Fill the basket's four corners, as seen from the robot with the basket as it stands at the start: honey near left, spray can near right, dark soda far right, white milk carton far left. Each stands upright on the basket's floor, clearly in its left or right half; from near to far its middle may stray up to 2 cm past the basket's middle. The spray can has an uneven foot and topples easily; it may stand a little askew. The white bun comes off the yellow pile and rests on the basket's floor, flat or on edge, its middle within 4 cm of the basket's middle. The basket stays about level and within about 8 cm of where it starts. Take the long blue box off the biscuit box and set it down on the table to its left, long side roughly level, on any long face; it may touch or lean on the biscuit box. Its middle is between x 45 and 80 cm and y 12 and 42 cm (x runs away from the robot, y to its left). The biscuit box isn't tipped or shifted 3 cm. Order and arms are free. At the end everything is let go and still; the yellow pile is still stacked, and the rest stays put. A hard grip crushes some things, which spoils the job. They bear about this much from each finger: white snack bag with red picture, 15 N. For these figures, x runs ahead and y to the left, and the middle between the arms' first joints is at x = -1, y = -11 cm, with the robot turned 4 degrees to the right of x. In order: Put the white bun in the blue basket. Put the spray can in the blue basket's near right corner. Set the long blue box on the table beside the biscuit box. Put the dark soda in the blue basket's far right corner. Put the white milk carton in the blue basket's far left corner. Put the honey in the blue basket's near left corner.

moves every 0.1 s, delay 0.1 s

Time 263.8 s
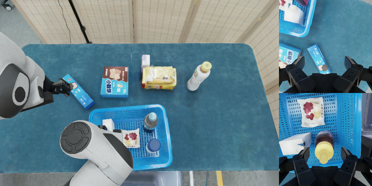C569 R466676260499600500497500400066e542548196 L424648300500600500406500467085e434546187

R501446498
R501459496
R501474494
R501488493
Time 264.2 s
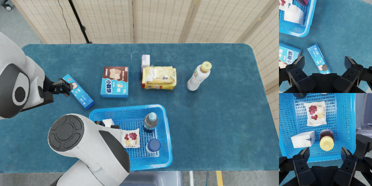C569 R466662262500600502496502400066e543547187 L424648300500600500406500467085e434546187

R501496493498498500500
R501499495
R500499498
hold
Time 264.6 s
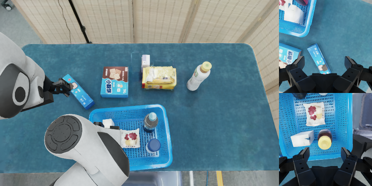C569 R467661260500600500498500400066e544546184 L424648300500600500406500467085e434546187

hold
hold
hold
hold
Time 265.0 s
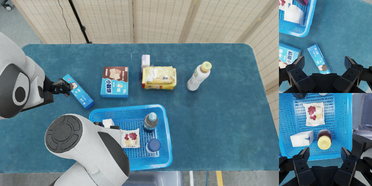C569 R467661260500600500498500400066e544546184 L424648300500600500406500467085e434546187

hold
hold
hold
hold
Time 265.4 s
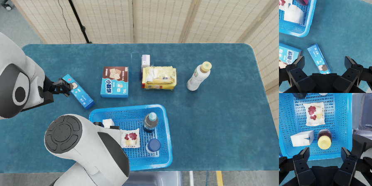C569 R467660260500600500498500400066e544546184 L424648300500600500406500467085e434546187

hold
hold
hold
hold
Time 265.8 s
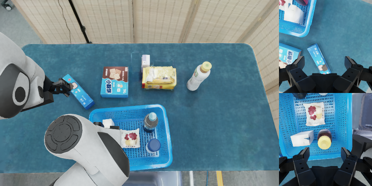C569 R467660260500600500498500400066e544546184 L424648300500600500406500467085e434546187

hold
hold
hold
hold
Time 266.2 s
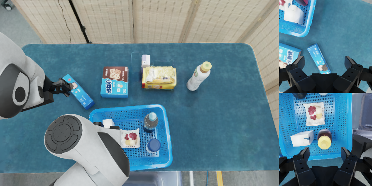C569 R467660260500600500498500400066e544546184 L424648300500600500406500467085e434546187

done
